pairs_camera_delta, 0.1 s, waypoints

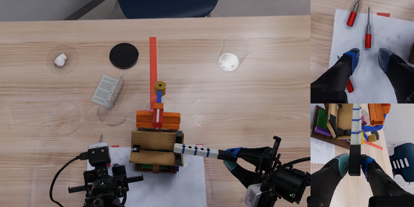R 152 111 670, -82 -33 47, 11 -89 -44, 15. L -116 160 786, -8 -21 97, 99 -16 5, 26. Camera 814, 0 -33 -94

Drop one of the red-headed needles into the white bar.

R: position x=+0 y=+1 z=+0 rotation rx=-0.2 ry=+0.0 rz=+0.0 grip=-11 | L: position x=-2 y=-5 z=+5 rotation rx=+1.0 ry=-1.1 rz=+1.3 grip=+1
